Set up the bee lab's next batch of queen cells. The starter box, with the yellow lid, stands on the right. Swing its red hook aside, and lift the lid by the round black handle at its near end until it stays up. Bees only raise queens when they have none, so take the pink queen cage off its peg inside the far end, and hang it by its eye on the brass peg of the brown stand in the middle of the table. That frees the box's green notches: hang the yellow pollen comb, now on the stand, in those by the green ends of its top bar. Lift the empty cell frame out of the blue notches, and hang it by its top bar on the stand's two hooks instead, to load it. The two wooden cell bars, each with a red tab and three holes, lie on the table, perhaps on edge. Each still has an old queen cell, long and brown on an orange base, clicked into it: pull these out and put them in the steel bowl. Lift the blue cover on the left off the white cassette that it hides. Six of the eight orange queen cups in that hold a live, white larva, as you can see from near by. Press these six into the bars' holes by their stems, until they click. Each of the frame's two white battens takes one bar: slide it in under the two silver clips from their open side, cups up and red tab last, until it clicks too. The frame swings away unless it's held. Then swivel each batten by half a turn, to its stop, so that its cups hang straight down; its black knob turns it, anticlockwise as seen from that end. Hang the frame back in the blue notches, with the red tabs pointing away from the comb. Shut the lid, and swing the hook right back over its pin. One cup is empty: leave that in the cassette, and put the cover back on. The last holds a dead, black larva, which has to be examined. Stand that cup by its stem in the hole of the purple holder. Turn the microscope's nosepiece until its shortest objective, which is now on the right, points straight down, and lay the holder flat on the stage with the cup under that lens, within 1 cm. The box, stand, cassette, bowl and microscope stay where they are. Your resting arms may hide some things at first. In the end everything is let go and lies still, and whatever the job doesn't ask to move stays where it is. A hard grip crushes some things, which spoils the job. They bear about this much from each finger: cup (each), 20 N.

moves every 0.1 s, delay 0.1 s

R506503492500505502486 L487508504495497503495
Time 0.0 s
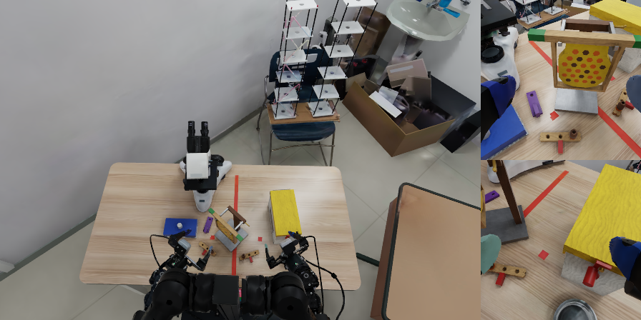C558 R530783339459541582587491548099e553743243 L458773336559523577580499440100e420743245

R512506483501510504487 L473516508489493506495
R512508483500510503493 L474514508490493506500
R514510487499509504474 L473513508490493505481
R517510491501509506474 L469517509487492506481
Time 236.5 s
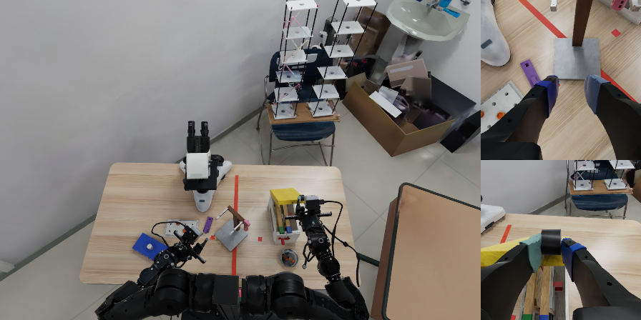C558 R551750366491538592600501509016e574734266 L460783340556557560573501431024e401736267

R502518480
R502523476
R502519481
R502522482
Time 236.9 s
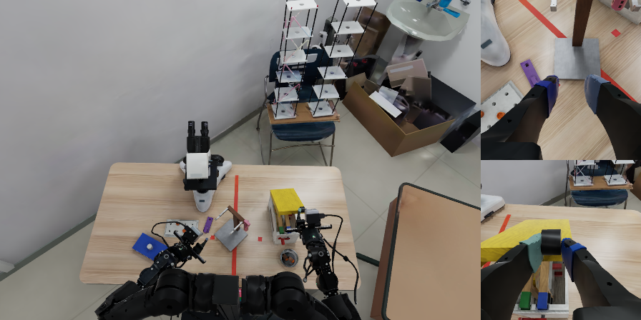C558 R552757358491537592600501509016e569736256 L460783340556557560573501431024e401736267

R502526480
R502523484
R502525485
R502530484
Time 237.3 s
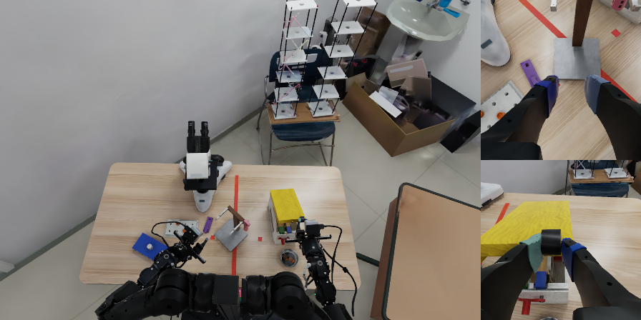C558 R553765352491537593600501509016e565736249 L460783340556557560573501431024e401736267

R502528486
R501529488
R500531490
R500526492
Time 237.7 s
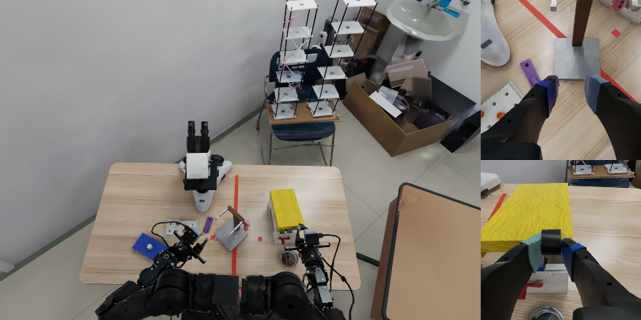C558 R553776347491538592600500509016e562737247 L460783340556557560573501431024e401736267

R500523496
R500526497
R499528497
R499523498
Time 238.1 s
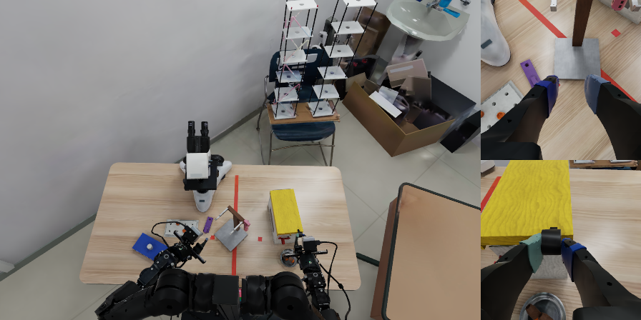C558 R554787344491539592600500509016e560740247 L460783340556557560573501431024e401736267

R499512500
R499503501
R499502501499500500516
R499502500499500500516
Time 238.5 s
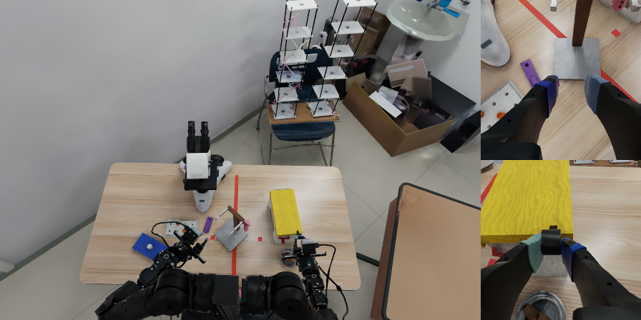C558 R553791344491538592600500509018e559742248 L460783340556557560573501431024e401736267

R499501500500500501511
hold
hold
hold
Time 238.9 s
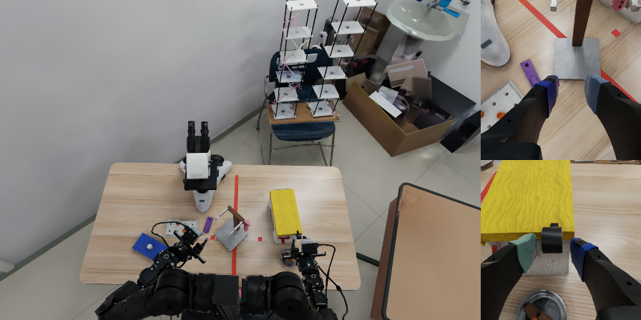C558 R553792344491538592600501509031e559742247 L460783340556557560573501431024e401736267

hold
R501494487
R503487473
R498498470502501492500
R491511476505502485500
R480519485505501488500
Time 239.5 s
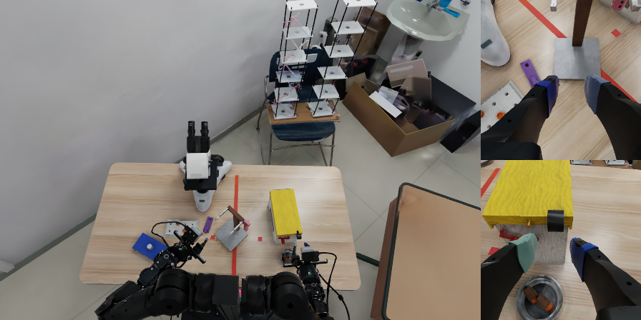C558 R553790335494536593599493509031e557738242 L460783340556557560573501431024e401736267

R478520492504500491500
R480515499504499493500
R486511500503500495500
R491509502503500495500
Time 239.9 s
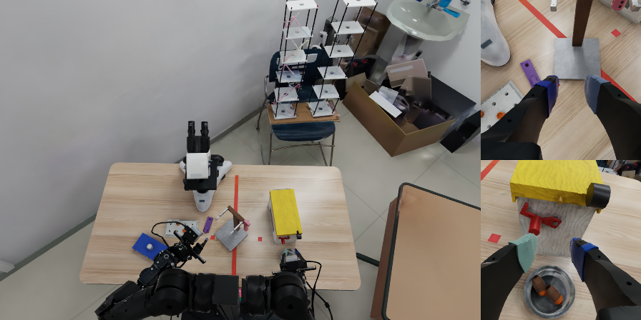C558 R544797332498531595597479509031e551743242 L460783340556557560573501431024e401736267

R493508504503500494500
R494507504502500495500
R495505504502500496500
R496505503502500496500
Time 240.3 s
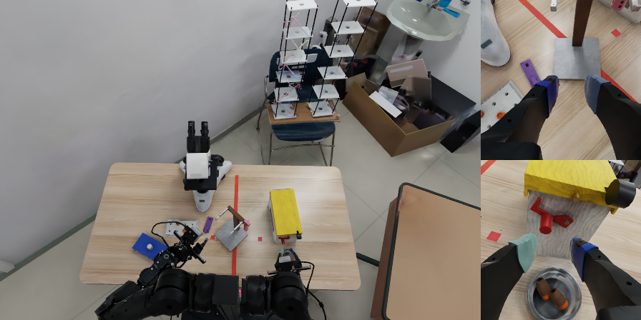C558 R541800333500529596596472509031e548747243 L460783340556557560573501431024e401736267

R496505503502500496500
R496505503502499497500
R496504503502499497500
R498502502e493504501
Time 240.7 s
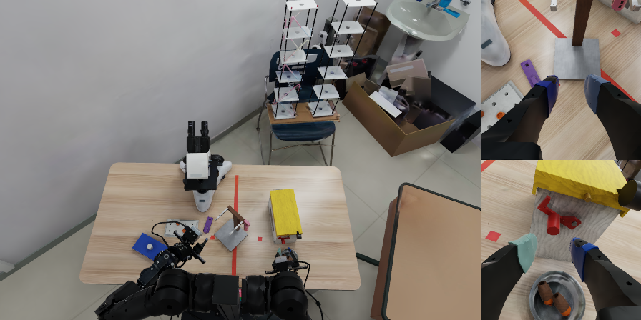C558 R539802335500526596594468509031e546750245 L460783340556557560573501431024e401736267

Re494502499
R503500500
R503500500
R502500500
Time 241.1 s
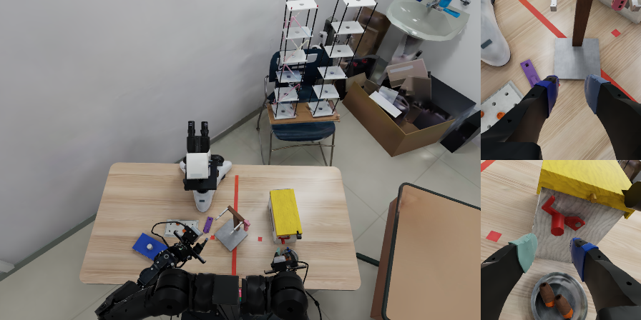C558 R539803335500526597594467509031e545751245 L460783340556557560573501431024e401736267

hold
hold
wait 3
R500503511
R501505521500499499500
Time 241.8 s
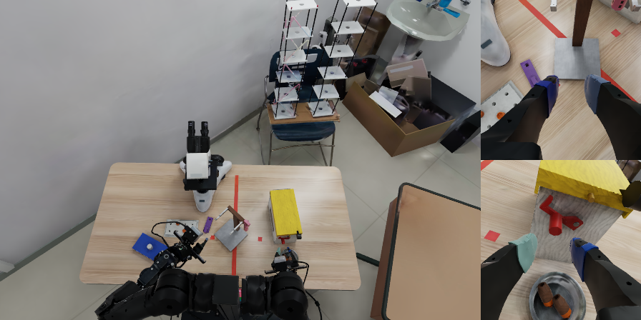C558 R539803336500526597594466509031e545751246 L460783340556557560573501431024e401736267

R500504522
R499504516
R499503507
R499502502
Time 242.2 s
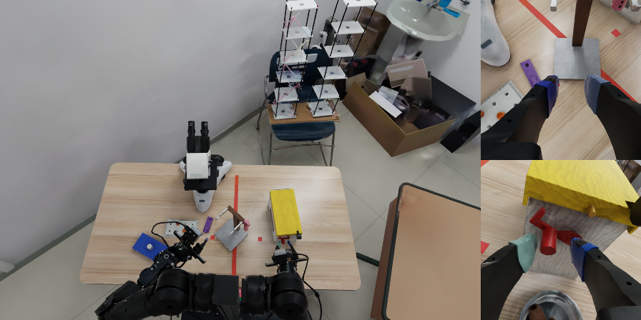C558 R540804343500525597593465509031e545754250 L460783340556557560573501431024e401736267

R498502500499500499477
R498501500499500499477
R498500500500500500488
hold
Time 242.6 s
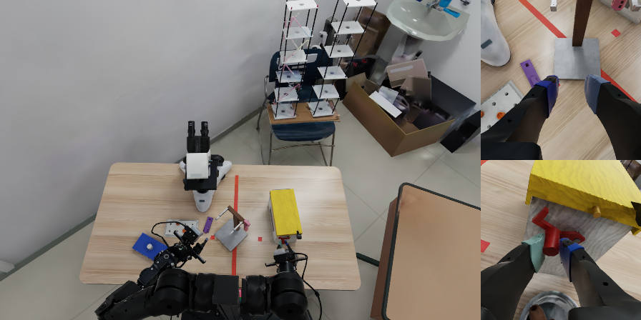C558 R540804343499526597593464510013e545754251 L460783340556557560573501431024e401736267

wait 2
R500498500499500509505
R501495501499500517500
R500495500498499520500
R500495500498499519500
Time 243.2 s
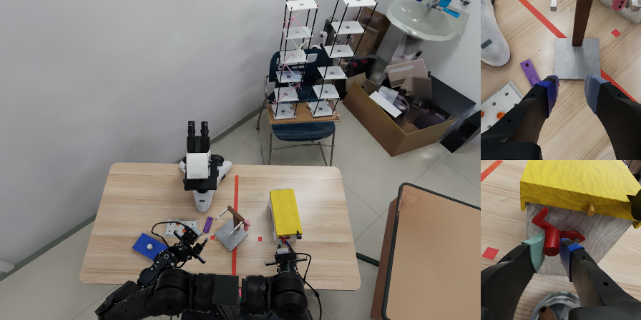C558 R540803343497526596598480508013e545754250 L460783340556557560573501431024e401736267

R501495500498499519500
R501495500498499520500
R502496500498498520500
R502497500498498519500
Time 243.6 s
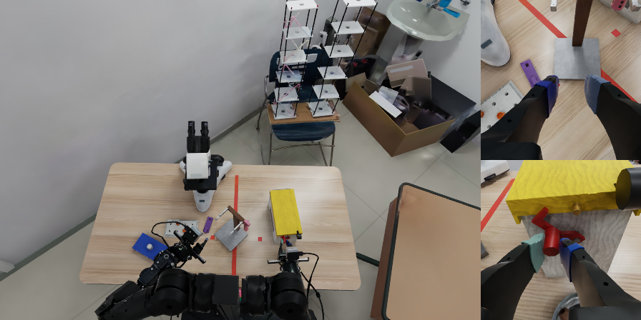C558 R540802343489526596599510508013e547753250 L460783340556557560573501431024e401736267

R502496500498498518500
R502496500497499519500
R503497500497499519500
R503497500498499519500
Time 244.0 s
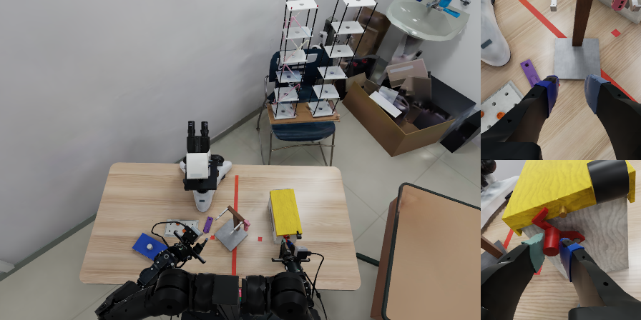C558 R541800343482525595592539508013e549752250 L460783340556557560573501431024e401736267

R504497500499499519500
R504497500498498519500
R504498500498498519500
R504498500498498518500
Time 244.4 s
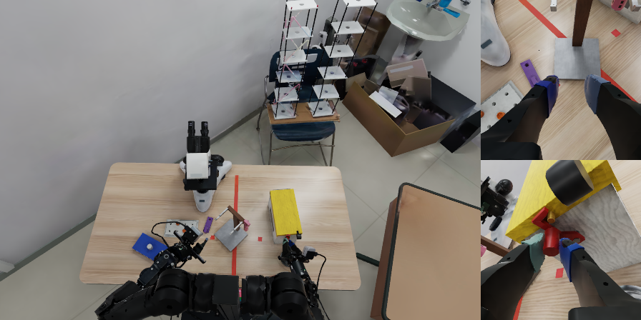C558 R542799343475520595576564507013e550752251 L460783340556557560573501431024e401736267

R502499500499499510500
hold
R501500500500500500514e506498502
R501500500500500500513e506498502
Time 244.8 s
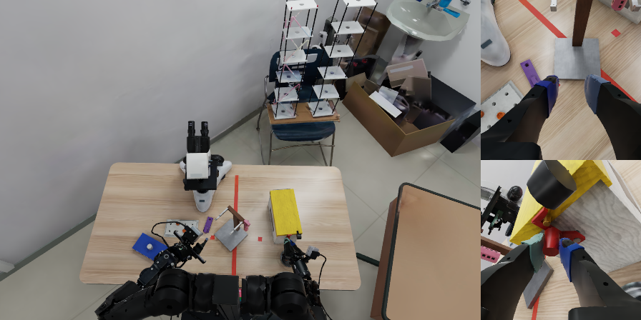C558 R542798343472518594568573506015e552752253 L460783340556557560573501431024e401736267

R501500500500499499508
hold
hold
hold
R503498491 L497497515504495499500
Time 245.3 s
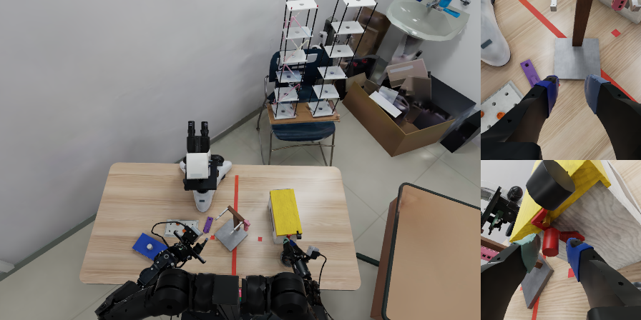C558 R542798343471518594568573507025e553751253 L460783340556557560573501431024e402737267

R506496482 L495494530507490498500
R506496479 L494493533508489497500
R504497488 L494493533507489497500
R501498496 L494493535507488496500
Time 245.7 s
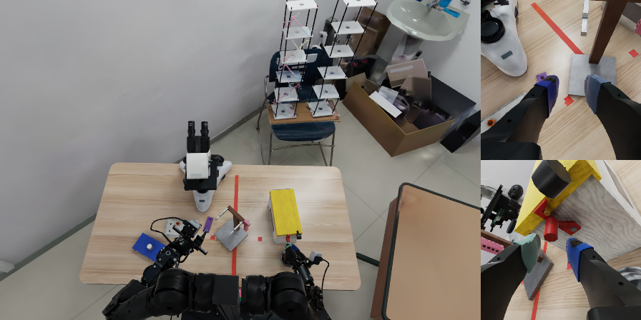C558 R544798338471519594568573506025e554748250 L459781350550550571581503441024e405743268

Re509495504 L495492533507490497500
Re511494504 L496492532507490497512
R498501499 L496491535508489496512
L497491533507489496507
